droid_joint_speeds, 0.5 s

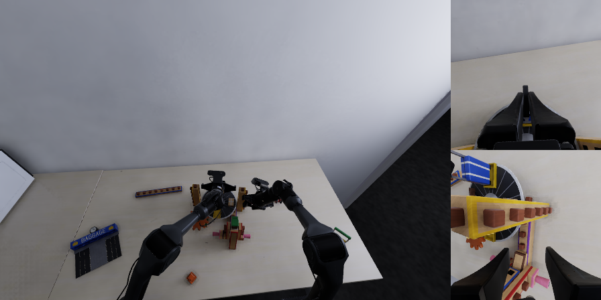R joints 9 109 -79 32 57 -4, 389 -139 141, 14 48 -87, 1 -88 -48, 45. L joints -39 127 -100 53 31 -72, 514 -4 158, 80 -11 -59, -12 -99 3, 7. Camera -40 7 971, 69 -4 -72, -3 -100 2

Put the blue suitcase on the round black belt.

[0.00, 0.00, 0.00, 0.00, 0.00, 0.00, 0.55, 0.00, 0.02, 0.02, 0.06, -0.02, -0.07, 1.00]
